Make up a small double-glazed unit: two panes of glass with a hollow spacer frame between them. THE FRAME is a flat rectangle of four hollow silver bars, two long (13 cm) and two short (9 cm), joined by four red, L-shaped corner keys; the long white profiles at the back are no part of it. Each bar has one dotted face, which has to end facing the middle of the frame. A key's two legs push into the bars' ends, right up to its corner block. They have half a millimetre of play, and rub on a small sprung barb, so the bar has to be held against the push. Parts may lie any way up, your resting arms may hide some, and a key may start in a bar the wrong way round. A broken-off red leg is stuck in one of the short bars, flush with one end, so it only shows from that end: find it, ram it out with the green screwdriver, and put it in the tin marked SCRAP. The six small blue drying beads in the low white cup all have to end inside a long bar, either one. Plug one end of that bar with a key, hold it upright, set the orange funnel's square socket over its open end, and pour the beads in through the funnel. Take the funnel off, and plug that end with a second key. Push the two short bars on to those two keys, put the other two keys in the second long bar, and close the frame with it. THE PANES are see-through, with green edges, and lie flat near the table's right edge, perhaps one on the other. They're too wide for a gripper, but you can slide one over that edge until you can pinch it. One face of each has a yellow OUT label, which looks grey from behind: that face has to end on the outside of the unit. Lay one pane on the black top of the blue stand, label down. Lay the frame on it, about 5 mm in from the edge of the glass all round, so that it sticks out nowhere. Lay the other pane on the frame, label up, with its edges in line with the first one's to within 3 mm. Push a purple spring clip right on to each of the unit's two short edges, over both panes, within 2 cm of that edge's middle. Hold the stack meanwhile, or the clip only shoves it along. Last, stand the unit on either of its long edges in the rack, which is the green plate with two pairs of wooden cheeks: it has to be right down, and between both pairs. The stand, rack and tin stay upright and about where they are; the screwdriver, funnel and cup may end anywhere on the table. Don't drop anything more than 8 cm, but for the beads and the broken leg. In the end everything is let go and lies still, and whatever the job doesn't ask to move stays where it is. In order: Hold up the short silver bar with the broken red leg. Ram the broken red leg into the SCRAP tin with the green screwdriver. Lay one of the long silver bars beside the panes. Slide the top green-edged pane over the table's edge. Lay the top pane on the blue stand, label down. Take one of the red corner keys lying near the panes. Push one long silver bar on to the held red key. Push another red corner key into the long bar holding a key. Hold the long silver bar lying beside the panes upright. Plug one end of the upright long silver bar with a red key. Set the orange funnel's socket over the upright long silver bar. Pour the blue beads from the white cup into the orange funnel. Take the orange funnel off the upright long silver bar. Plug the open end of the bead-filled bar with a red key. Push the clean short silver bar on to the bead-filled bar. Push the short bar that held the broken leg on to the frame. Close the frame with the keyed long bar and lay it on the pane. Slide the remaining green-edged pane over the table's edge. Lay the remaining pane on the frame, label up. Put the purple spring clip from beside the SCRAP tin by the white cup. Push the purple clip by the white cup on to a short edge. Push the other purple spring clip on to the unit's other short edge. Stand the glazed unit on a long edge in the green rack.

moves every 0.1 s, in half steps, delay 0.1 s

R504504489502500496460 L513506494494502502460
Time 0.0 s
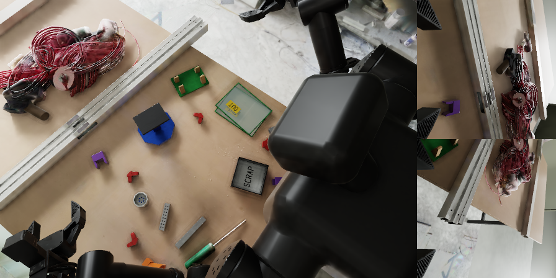C574 R524695427420557520525501597103e603685340 L392697254459559570587502550104e497687205

R506508479504500492460 L527514488490504503460
R511514460507500486460 L547526482481508505460
R515518446509502482460 L560532476474510506469
R511518447507500484474 L558530475477508506485
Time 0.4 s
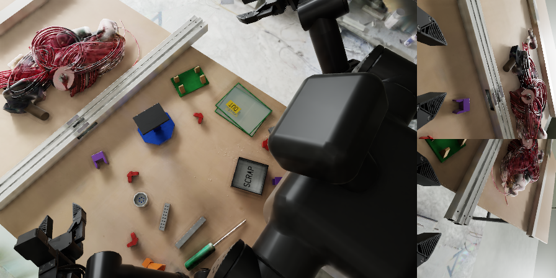C574 R526697422425562523526496596063e606685338 L398699252459563565588510546065e502687201

R514520442507498481484e545496476 L559530474477510506494
R520524436508500478494e552492475 L564534470474512506500e554486440
R520522439508498478500 L561532473475512505500e548482439
R520522436506496479500 L562530472475514505500
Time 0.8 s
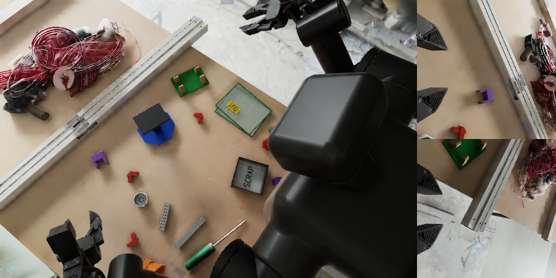C574 R530700411434570527526487596043e614685332 L409704247459571557590521538056e512686192

R523522434508496478500 L564528470475516505500
R522522435507496481500 L558528473477514504500
R523522434504496483500 L557526471477514504500
R526522431503496482500 L562524472478518505500
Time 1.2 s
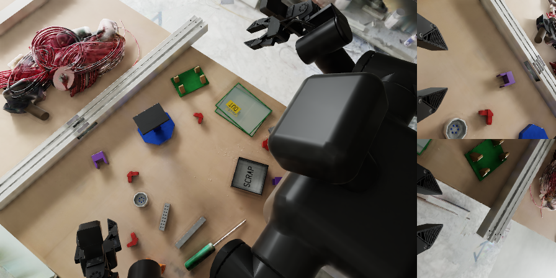C574 R535704400444577530522479595043e622682329 L420709242461578549592530524056e521683183

R524520435503494482500 L559522474480518504500
R523520434502492483500 L558522470478516502500
R527522433500492484500e528490474 L559520471478520502500
R526520437500492487500e520496465 L556520474481520503500
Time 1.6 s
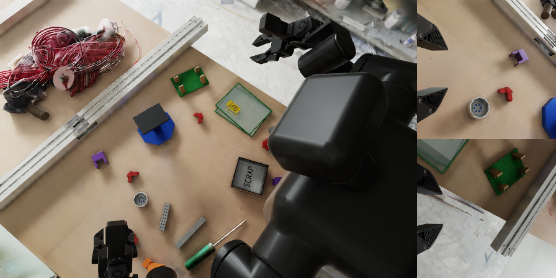C574 R540708388452582531517474595043e630679328 L431712237465583543593536507056e530677176

R523524431497490490500 L557520471483520501500
R530522430495488488500 L561518470483522501500e542448457
R530520436495490488500 L558516473484520500500e536450459
R531520438495488491500e522492430 L559518471484522500500
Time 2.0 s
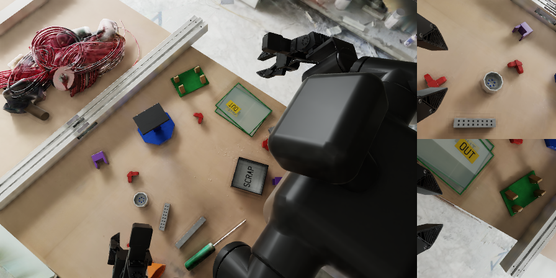C574 R546712376457586527508474596043e636676321 L442715233469587538592538489056e538669168

R531522435494486492500e524490404 L562518472486526499500
R535526439491492495500 L558516470487522497500
R535522442492488496500 L558516467487522497500
R537522438492486496500 L564516467490526498500
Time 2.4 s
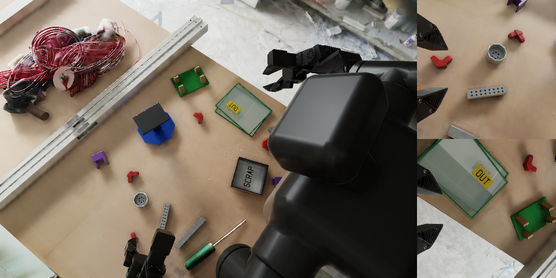C574 R551716363459589519498478598043e641673308 L453718228475590535588536470056e544660163

R539522444492488496500 L560516469492524496500
R539524444490486498500 L560516463491522495500
R542526444489486499500 L564514465492526494500
R541526450490488498500 L560514463493524495500
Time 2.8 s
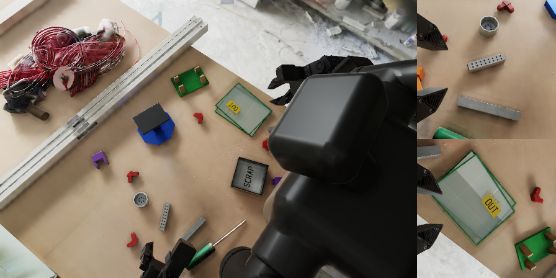C574 R556720351457590509486484598043e649662296 L465720223483592534581533452056e550649159

R543530451489486499500e538430474 L559516461495524494500
R543532446487482503500e540424485 L566516461496526493500e505434478
R548532455490484501500 L559514461496524493500e499440480
R542530463490488498500 L555512462495520491500
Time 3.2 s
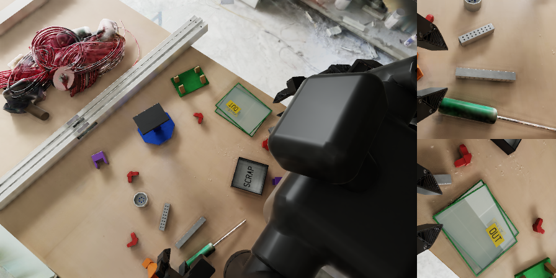C574 R563725341454589496475491596043e655650290 L477722217492593535572530437056e552639155

R531524469492490499500e522460513 L543508470498518494500
R524518475493490501500e522462520 L535506473499514496500
R523516481494492499500 L528506477499512496500
R517512486496494501500 L523506484499510496500
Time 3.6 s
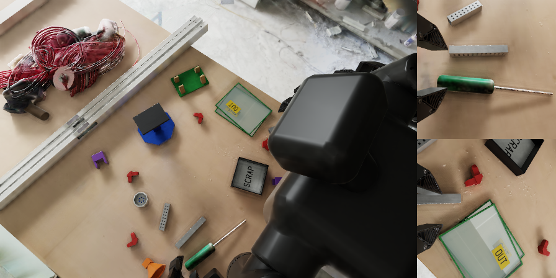C574 R568729334454588488468497595043e659642291 L485724212500594535565526429056e552632153

R512510490e511480517 L517504489500506497500
R511508491497498500500e512480521 L512502490500506497500
R512508490497496500500 L512502490
R509506492498496501500 L511502491499504498500
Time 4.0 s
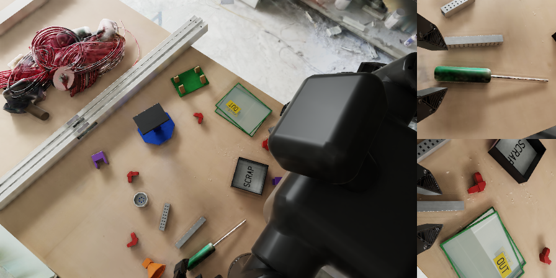C574 R570731332454587484465498594043e661639293 L489725210504594535562525425056e551630152

R508506494 L511502491499504498500
R506506495497498500500 L511502491499506498500
R506506495e508490519 L509502492
R503504497e507490518 L505502493
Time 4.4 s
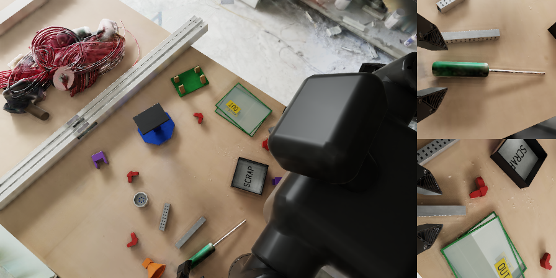C574 R571732331454587483464499593043e661638293 L491725209506594534560524424056e551629152

R506502498 L502500496
hold
hold
hold
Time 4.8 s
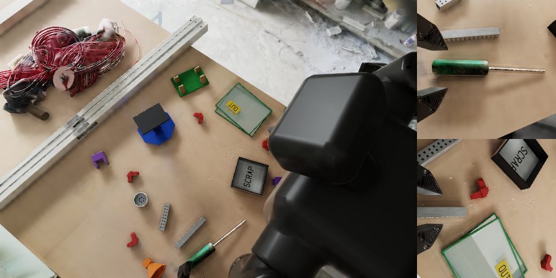C574 R571732330454587482464500593043e662637295 L491725208506594534559524423056e551629152

hold
R496510501 L501510504
R491518502501498502500 L502520509502502499500
R484530500 L505538522
R480538498 L505550527
R481534495 L504550533
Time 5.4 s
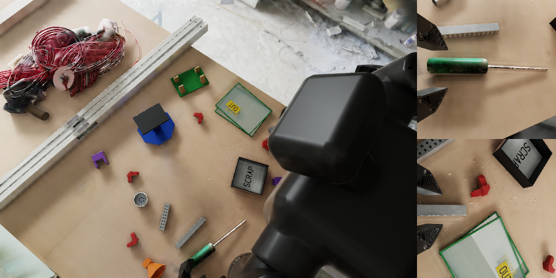C574 R569736331453587482463499593043e661640297 L492730210507594534559524423056e550632152

R485526494 L503548529
R491514495 L501538523
R495508497 L501528517
R497504500 L499516511
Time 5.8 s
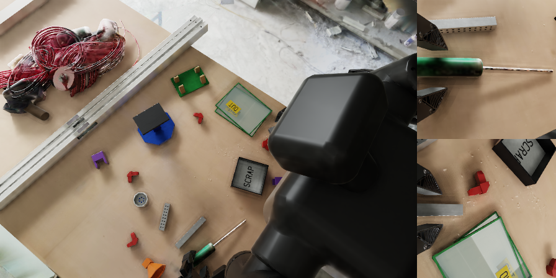C574 R567740330453587482463499593043e660643299 L493738214507594534559524423056e548638153

L499510506
R500502500500500500460 L497504503501502502460
R500502500500500500460 L498502501501502502460
R500502500500500500467 L498502501500500500460
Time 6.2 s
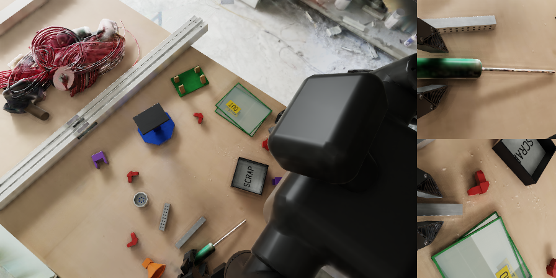C574 R567741330453587482463499593026e660644299 L493740216507594535558525423039e548639153

R500500500500500500483 L500502500500500500470
R500500500500500500483 L500502500500500500469
R500500500500500500483 L500502500500500500469
R500482500 L498484501
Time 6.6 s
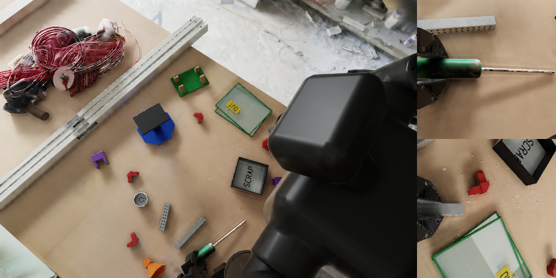C574 R567741330453587482463499593018e660644299 L493740216507593535558525422031e548639153

R500466500 L498466501
R497454500 L496456501
R500454500 L496456501
R500472500 L497474500
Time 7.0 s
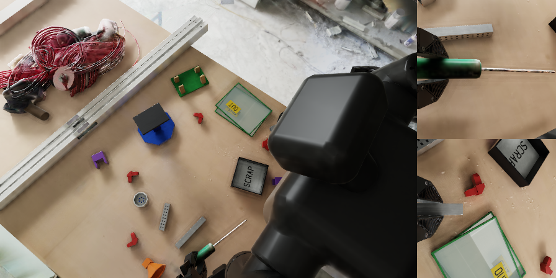C574 R567735330453587482463499593018e661641298 L493734216507593535558525422031e549637153

R500490500 L500492500
hold
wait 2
R494496492497500503490 L495494509503502503490
R489496483495500504490 L490486519506506508490
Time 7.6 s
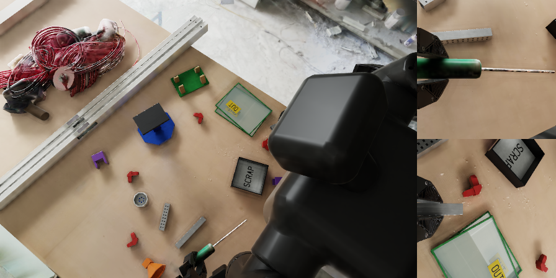C574 R567732330453587482463499593018e661640297 L492732216507594535558525422031e549635153

R477494470491500505490 L480472538512512514490
R467492457488502507490 L471462553514516520490
R472492466490502506490 L476470543511512517490
R469492463490502506490 L476470543513512515490
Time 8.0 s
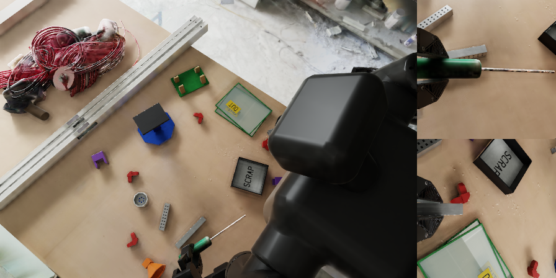C574 R563731324450584477463504593018e661641296 L489727224501591541549536420031e549636153

R460490452486500509490 L473464549515514518490
R462488454486500509490 L473466549513514518490
R464490454486502509490 L473466549513514518490
R461488450486502509490 L471460556514518520490
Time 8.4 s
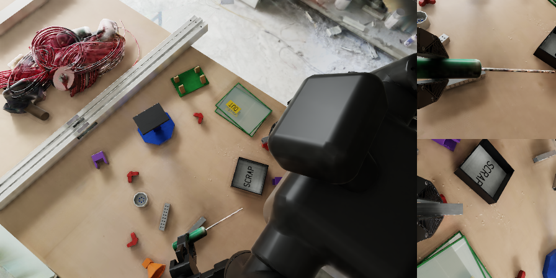C574 R557730316447580471464509593018e660644296 L485721231495587549539546420031e548638153

R463490453485502507490 L473462551513516518490
R463490455486500509490 L471462553513516518490
R463490453486500509490 L469460557513516518490
R466492453485502507490 L471458558511518519490
